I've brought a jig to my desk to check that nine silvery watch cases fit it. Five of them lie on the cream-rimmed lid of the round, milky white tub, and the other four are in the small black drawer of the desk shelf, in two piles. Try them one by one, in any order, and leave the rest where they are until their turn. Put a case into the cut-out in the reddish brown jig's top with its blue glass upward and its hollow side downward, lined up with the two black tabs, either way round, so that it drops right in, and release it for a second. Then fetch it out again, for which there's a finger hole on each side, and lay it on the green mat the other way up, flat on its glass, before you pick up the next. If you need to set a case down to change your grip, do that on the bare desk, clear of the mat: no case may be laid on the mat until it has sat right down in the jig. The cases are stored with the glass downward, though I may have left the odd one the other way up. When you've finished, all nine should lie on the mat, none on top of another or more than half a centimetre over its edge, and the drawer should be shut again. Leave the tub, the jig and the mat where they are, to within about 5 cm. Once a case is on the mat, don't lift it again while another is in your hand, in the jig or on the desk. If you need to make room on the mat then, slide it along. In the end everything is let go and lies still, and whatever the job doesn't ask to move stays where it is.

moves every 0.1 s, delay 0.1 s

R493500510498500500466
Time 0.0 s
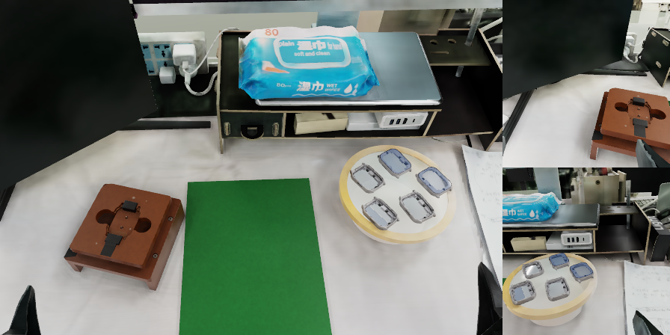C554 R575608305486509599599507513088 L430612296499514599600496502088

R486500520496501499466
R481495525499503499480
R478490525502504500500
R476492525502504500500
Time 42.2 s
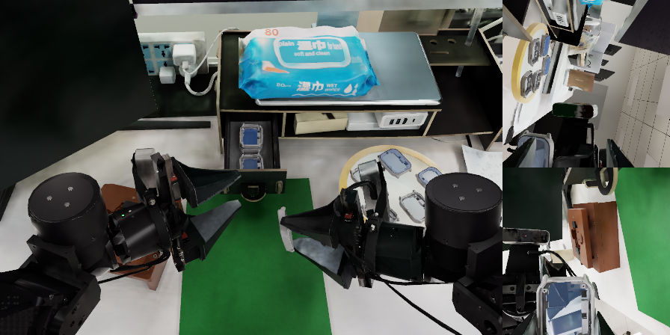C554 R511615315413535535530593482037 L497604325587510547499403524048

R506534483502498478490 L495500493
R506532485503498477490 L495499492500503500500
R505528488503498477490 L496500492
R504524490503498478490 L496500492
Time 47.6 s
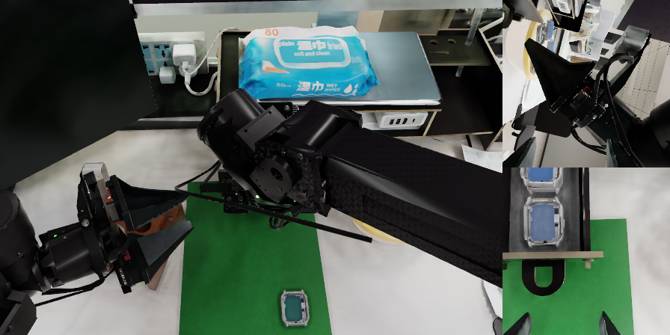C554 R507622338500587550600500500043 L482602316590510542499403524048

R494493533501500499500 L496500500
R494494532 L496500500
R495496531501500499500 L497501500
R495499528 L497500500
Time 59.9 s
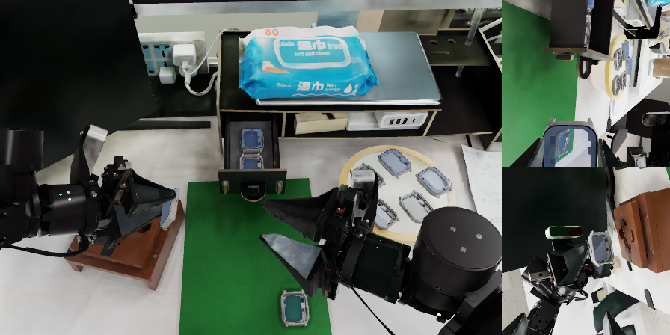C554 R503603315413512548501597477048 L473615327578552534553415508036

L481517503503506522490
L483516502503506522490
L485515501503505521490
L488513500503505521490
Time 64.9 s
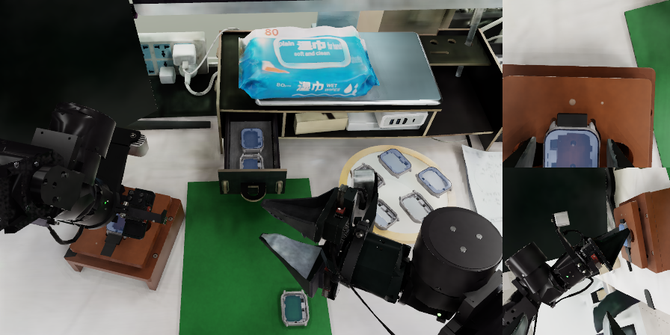C554 R503603315413512548501597477048 L456631332507593537597502478048

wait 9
L500500500500500500480
L500500500500500500480
L500500500501500500489
L500500500501500500492
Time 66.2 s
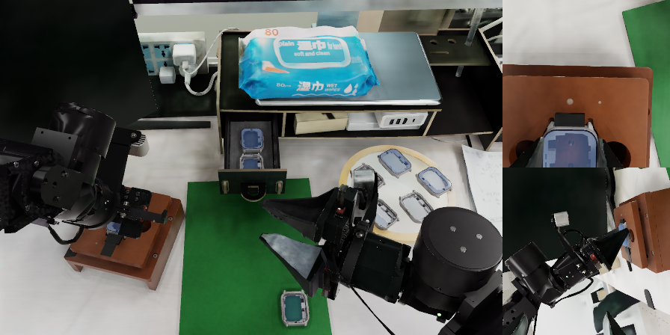C554 R503603315413512548501597477048 L456630332507593537597501478037

L500500501500500500492
L500499501500500500492
L503490499499500496490
L505482497498499493490
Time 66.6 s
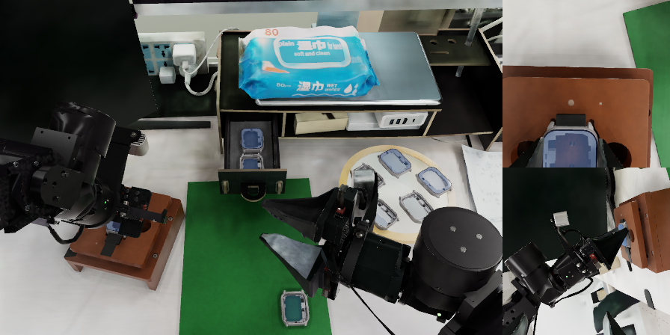C554 R503603315413512548501597477048 L456630332507593537597501478037

L521471490496497486490
L535466483494496481490
L541471480493497480490
L537478481493496482490
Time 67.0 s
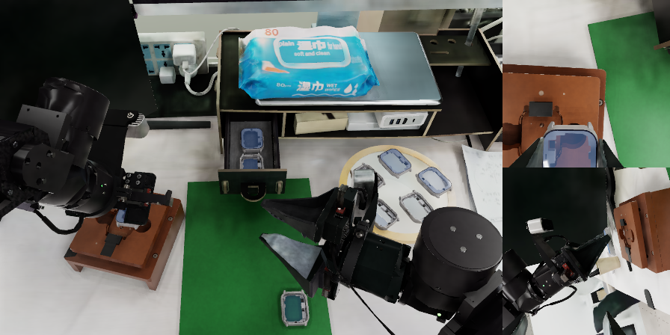C554 R503603315413512548501597477048 L464619329521591535597485480037

L532483484494496484490
L532482485494496482490
L534481485493496480490
L525486490495497485490
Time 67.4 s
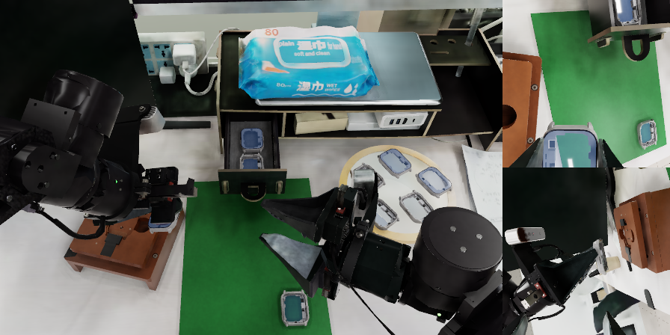C554 R503603315413512548501597477048 L476613324539587531592464487037

L523489492495497484490
L525489491494496481490
L527488490493496478490
L526487491493496477490
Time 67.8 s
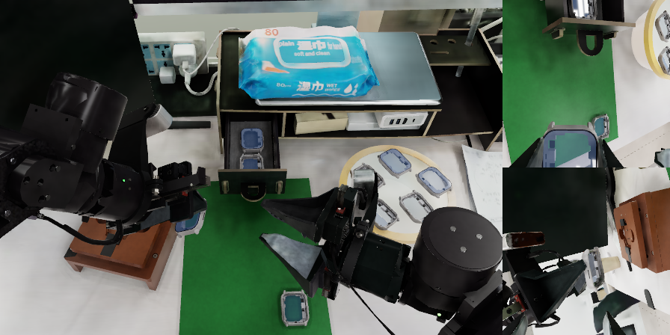C554 R503603315413512548501597477048 L484609321554579528583445494037

L522489494493496476490
L520489495493496476490
L517489496494496476490
L514489498494496476490
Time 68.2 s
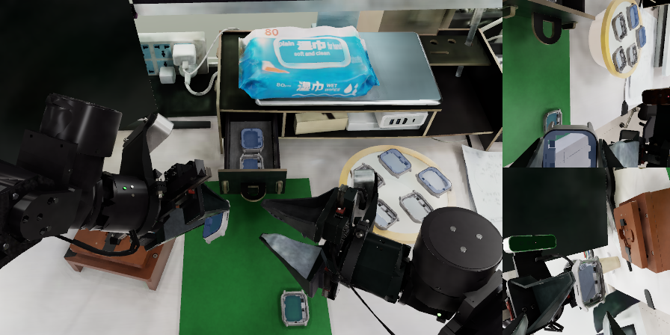C554 R503603315413512548501597477048 L491607318573563527565424504037

L514489498494497476490
L514489498494497476490
L514489498494497476490
L513488498494497476490
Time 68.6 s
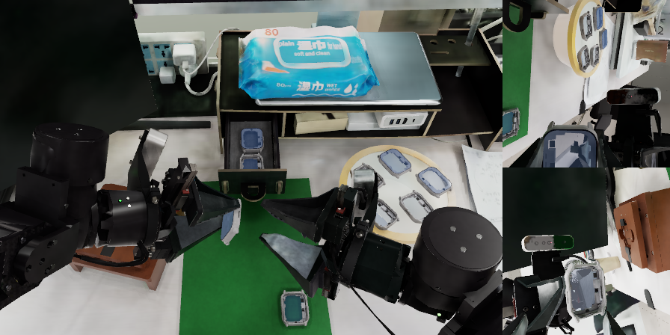C554 R503603315413512548501597477048 L495606318586543528541410513037

L512488498495497478490
L511490498496498481490
L510492498496499484490
L510493498496499485490
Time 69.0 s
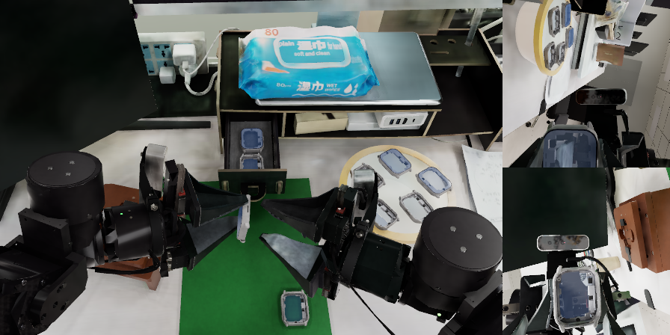C554 R503603315413512548501597477048 L498604318592522531517403520037

L510493497497499486490
L508494498498499488490
L504494500499499492490
L502496500500499496490
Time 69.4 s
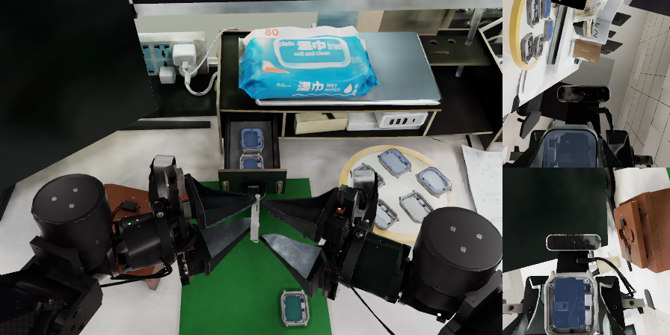C554 R503603315413512548501597477048 L501603317594509533502403524037

L501498500
hold
hold
hold
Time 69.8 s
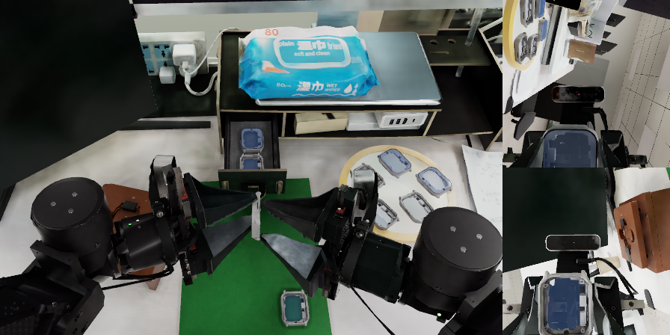C554 R503603315413512548501597477048 L501603317594507533499403523036

hold
hold
hold
L503500499
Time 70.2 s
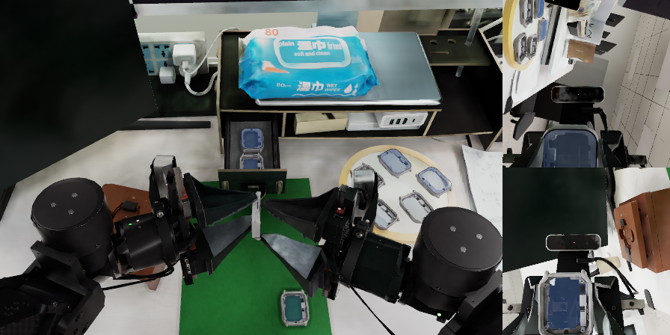C554 R503603315413512548501597477048 L501603317594507533499403523036

L506501499
L506501499
L503499501
L501498502
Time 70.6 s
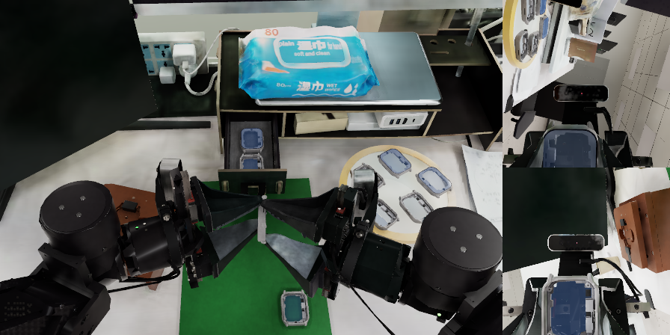C554 R503603315413512548501597477048 L503603316594507533499403524036

R500500500500500500480 L500498502
R500500500500500500480 L500498501
R500499500500500500489
R499499500500500500492
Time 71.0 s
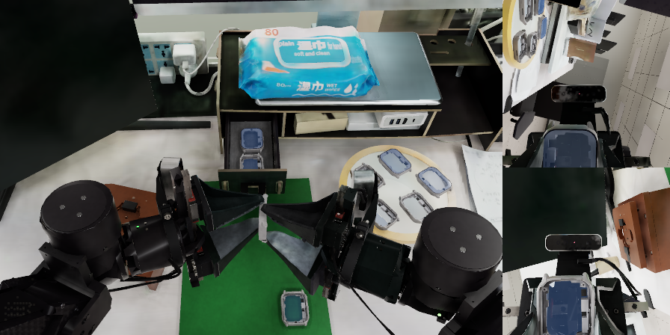C554 R504603315413512548501597476037 L503603317594507533499403523036

R499499500500500500492
R500499500500500500493
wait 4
L498500501500500500514
L497500501500500500513
R506502498500500497490 L494500501500500500509
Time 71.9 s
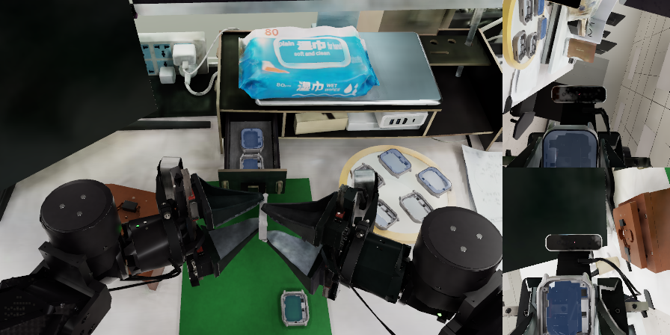C554 R504603315413512548501597476037 L503603317594507533499403524043

R513504496500499494490 L491500500
R511517492501498487490 L491501498
R504532487500497481490 L493502497
R498539486500497478490 L495501496500501501500
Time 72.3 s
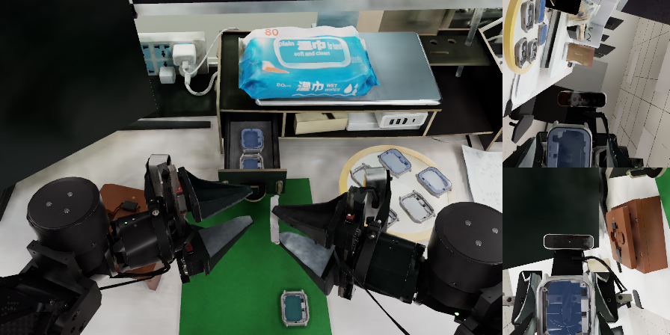C554 R507605313414519547510597479037 L500603318593507535499403524048

R496539488500497477490 L495500496
R494537490501497477490 L495501497
R494538491501497478490 L495502497500500500500
R495537491501497477490 L495502496
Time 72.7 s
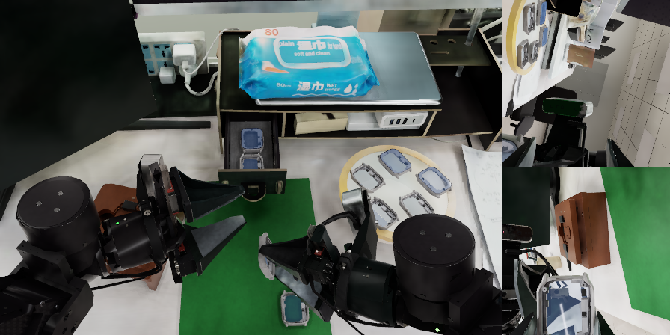C554 R504617308420542542537591482037 L498603318593508536499403524048

R495534493501498477490 L495500497500500500500
R496530494501498478490 L494499498
R499529495501498477490 L495500497501500500500
R500526496501497477490 L495501496
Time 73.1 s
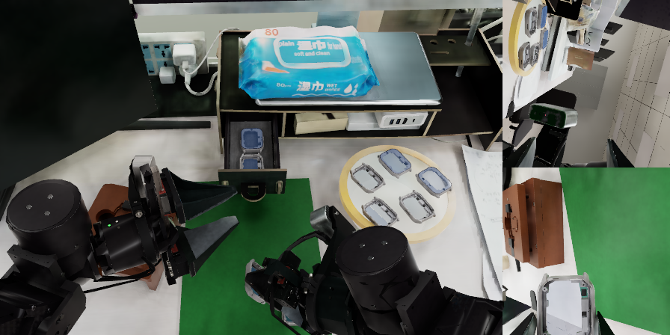C554 R502628305432561541561578486037 L496602318592508537499403524048

R501524496501497477490 L495501497500500501500
R503522497500498477490 L494500497
R504520497500498476490 L495502497
R506518498501498476490 L495502496500500500500
